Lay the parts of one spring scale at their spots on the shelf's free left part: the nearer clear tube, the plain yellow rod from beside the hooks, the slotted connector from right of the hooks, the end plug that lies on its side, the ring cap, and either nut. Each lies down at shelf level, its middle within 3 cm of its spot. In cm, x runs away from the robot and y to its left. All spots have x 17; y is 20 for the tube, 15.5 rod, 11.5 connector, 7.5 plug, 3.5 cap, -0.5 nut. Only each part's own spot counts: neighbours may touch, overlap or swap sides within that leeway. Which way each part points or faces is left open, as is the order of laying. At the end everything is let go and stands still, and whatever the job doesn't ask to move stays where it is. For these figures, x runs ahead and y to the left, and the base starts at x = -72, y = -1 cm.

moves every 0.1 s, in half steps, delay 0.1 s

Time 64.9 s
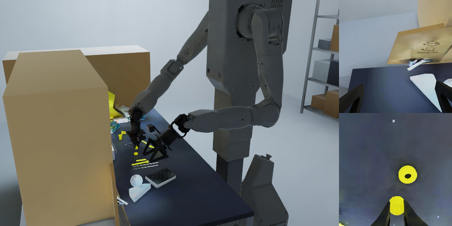C521 R449720676500600500410500456016e511621754 L473670553427559465466514593090e612642614 E500551

R496520499
R497512497
R498506499500498500517
R500502496500498500517
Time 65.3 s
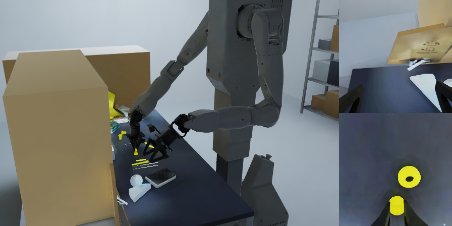C521 R448723677500600501410500456018e511622751 L473670553427559465466514593090e612642614 E500551

R500500496500498500512e507506494
hold
R497500497
hold
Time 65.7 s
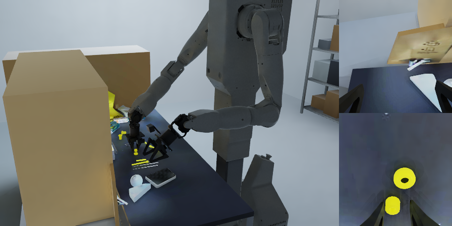C521 R447723676499600501410499456031e511622750 L473670553427559465466514593090e612642614 E500551

hold
hold
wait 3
R500482500
R502464501
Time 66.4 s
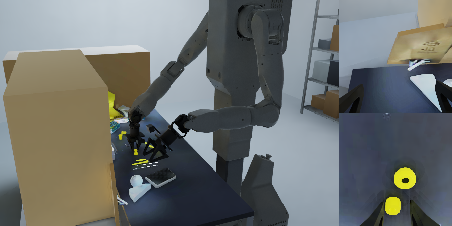C521 R448723676499600501411500455031e511622751 L473670553427559465466514593090e612642614 E500551

R492444520497490501500
R477434551499480502500
R460452594502466501500
R451472616504458501500
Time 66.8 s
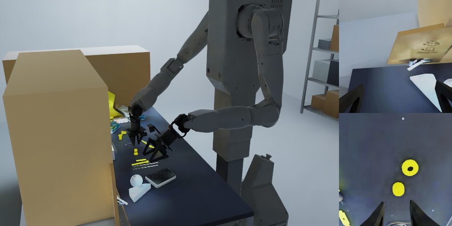C521 R448713679501600499417500445031e510618759 L473670553427559465466514593090e612642614 E500551

R446484618503450503500
R451490616501444503500
R452494614501438503500
R451494616501436503500
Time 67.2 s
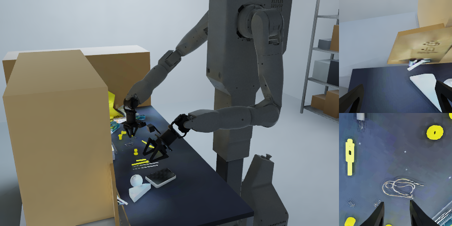C521 R440711701500600499445499417031e506608772 L473670552427559465466514593090e612642614 E500551

R449494615502436501500
R449492615504436501500
R450496607503440503500
R455498596501442503500
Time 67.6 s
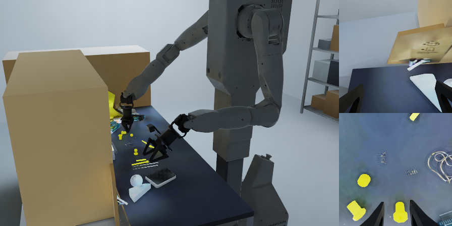C521 R431711725500600499497499400031e503599780 L473670552427559465466514593090e612642614 E500551

R463504582502448501500
R470508570502454501500
R477514542500462500500
R481518525500470500500e472482484
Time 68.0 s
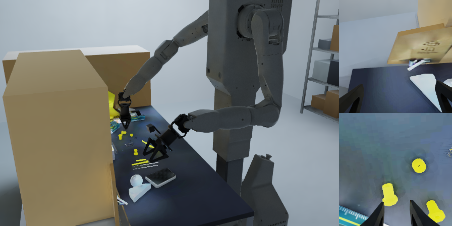C521 R426714740500600500532500405031e501594783 L473670552427559465466514593090e612642614 E500551

R486510507499484502500e477486487
R481494494500496504500
R478486489
R488492491
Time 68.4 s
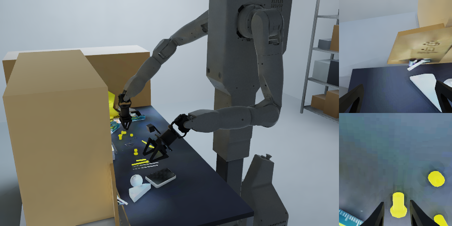C521 R425716742501600501538501408031e499592782 L473670552427559465466514593090e612642614 E500551

R496498494
R498500495
R498500495
hold
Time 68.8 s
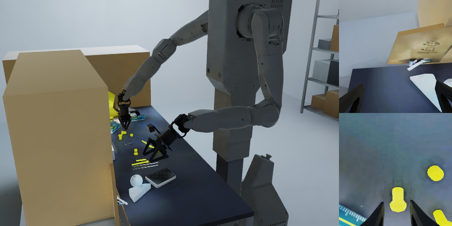C521 R425716741500600501539501408031e498592781 L473670552427559465466514593090e612642614 E500551

hold
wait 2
R496510500500498500500
R493520501500496500500
R494528500
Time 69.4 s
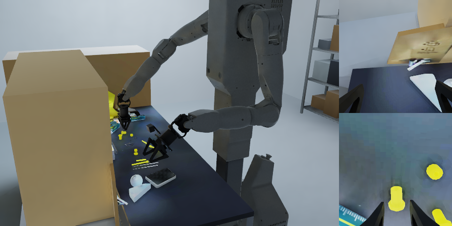C521 R424717741500600500539500408031e498593780 L473670552427559465466514593090e612642614 E500551

R500532500
R502528501e487502480
R504524501e485498483
R496510500
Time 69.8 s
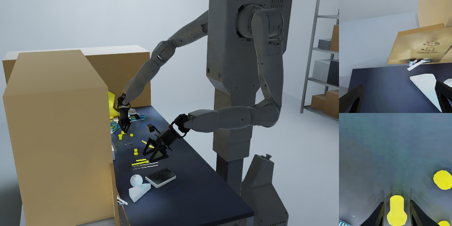C521 R426724742501600501540501409031e496595776 L473670552427559465466514593090e612642614 E500551

R486500497
R490500498499500502478
R499502502500500500478
R501502503500500500488
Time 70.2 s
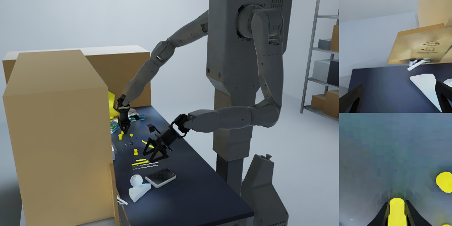C521 R424723741500600500540500408018e496595775 L473670552427559465466514593090e612642614 E500551

R501502503500500500493
R501502503500500500493
R501502503500500500493
R501486503
R501470503
R501448498
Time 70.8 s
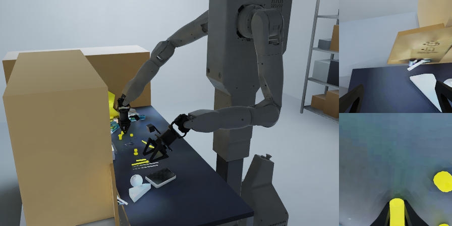C521 R424723739500600500541500409016e496594776 L473670552427559465466514593090e612642614 E500551

R496432509
R491452512
R494480510
R499498508
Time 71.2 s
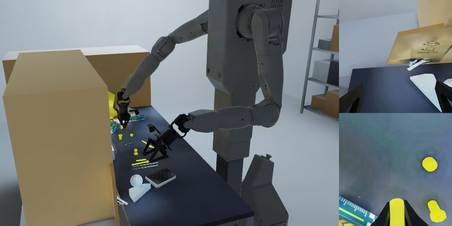C521 R422712741498600499539500408016e496588782 L473670552427559465466514593090e612642614 E500551

R506502496e493496495
R508504497
hold
R497498497
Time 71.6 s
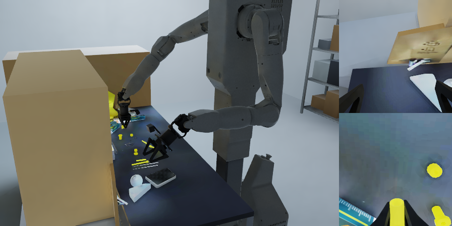C521 R425714742500600501540500408016e496588782 L473670552427559465466514593090e612642614 E500551

R496498499
hold
hold
hold
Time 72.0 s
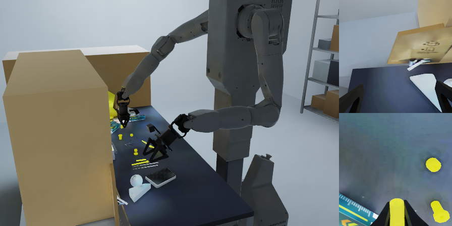C521 R423713741499600500540500408016e496588782 L473670552427559465466514593090e612642614 E500551

hold
hold
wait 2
R507492483
R513486468
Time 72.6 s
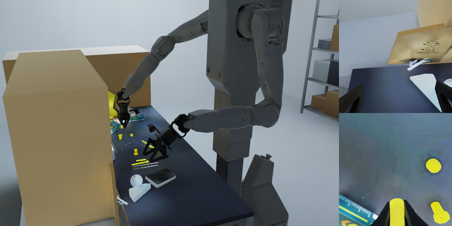C521 R424713741500600500540500408016e496588782 L473670552427559465466514593090e612642614 E500551

R526486435
R533488412
R545494387
R555502373e486516466
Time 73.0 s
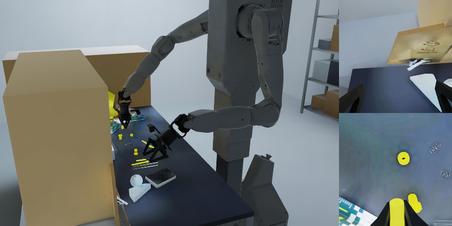C521 R428709725498600501539501408016e495589780 L473670552427559465466514593090e612642614 E500551

R561506369e483518457
R554502371
R543496371
R544496369
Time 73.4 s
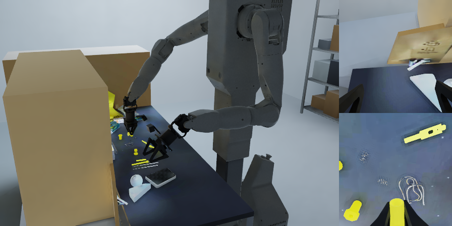C521 R440710701500600501539501408016e493593772 L473670552427559465466514593090e612642614 E500551

R550500369
R553502368
R554508375
R551512383
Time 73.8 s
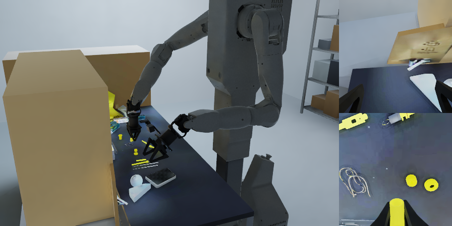C521 R447710679499600500540501408016e491599761 L473670553427559465466514593090e612642614 E500551

R545522399
R536530415
R525542443
R518550466
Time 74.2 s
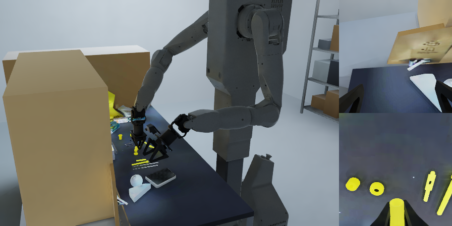C521 R455714659500600499541499409016e491605748 L473670553427559465466514593090e612642614 E500551

R506546490
R502540505
R500526504
R501518503
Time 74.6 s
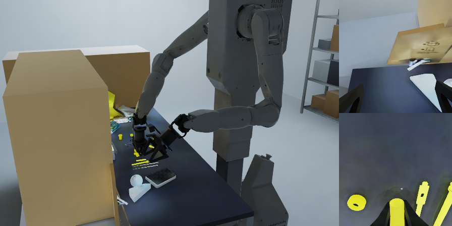C521 R456722657500600499540500408016e493609741 L473670553427559465466514593090e612642614 E500551

R499510502500500500515
R502506501500500500515
R504504501500500500511
R503504503
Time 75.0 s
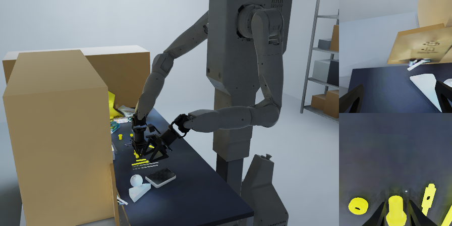C521 R456722657499600499540499408029e493609741 L473670553427559465466514593090e612642614 E500551

R502504505
R502504505
hold
hold
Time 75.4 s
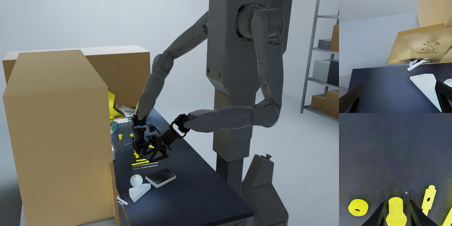C521 R456723657500600499540500408029e493609741 L473670553427559465466514593090e612642614 E500551

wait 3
R500482500
R498464499
R500434496
R495414502
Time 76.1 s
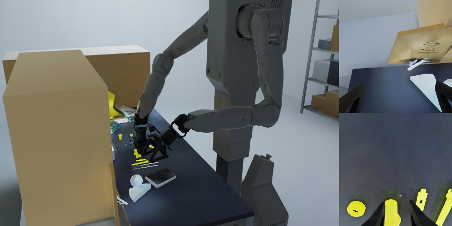C521 R460719657501600500541500409029e492608744 L473670553427559465466514593090e612642614 E500551

R489398506499500502540
R487398510499500502540
R501432529500500500527
R512464546500500500508
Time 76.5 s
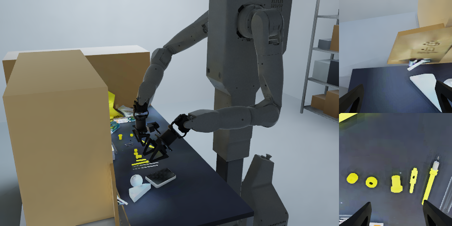C521 R459702658500600499540499409065e490602752 L473670553427559465466514593090e612642614 E500551

R507486535
R506502524
R501504507
R502498494
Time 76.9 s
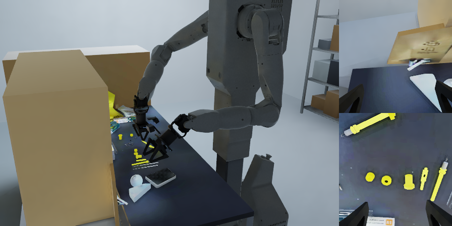C521 R458698665499600501540501408069e490599758 L473670553427559465466514593090e612642614 E500551

R502498494
R500498496
hold
hold
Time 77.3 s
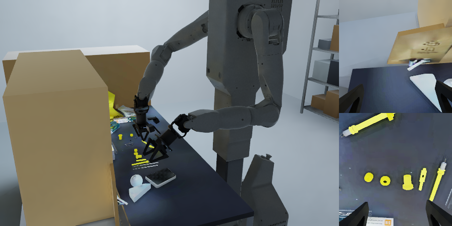C521 R459698664500600500540500408069e490599758 L473670553427559465466514593090e612642614 E500551

hold
hold
hold
hold
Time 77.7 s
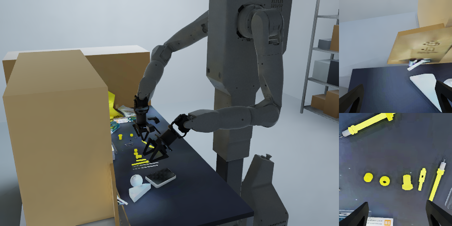C521 R459698664500600500540500408069e490599758 L473670553427559465466514593090e612642614 E500551

hold
hold
hold
hold
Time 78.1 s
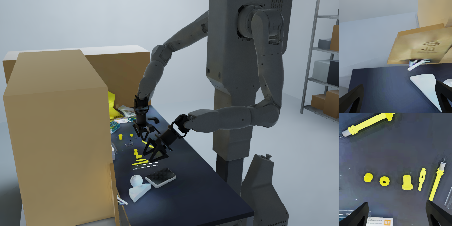C521 R459698664500600500540500408069e490599758 L473670553427559465466514593090e612642614 E500551

hold
hold
hold
hold
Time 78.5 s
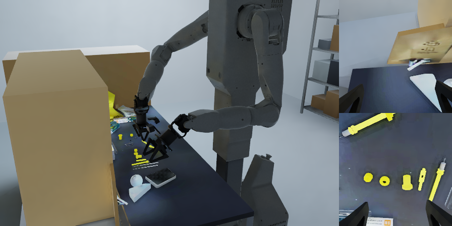C521 R459698664500600500540500408069e490599758 L473670553427559465466514593090e612642614 E500551

done
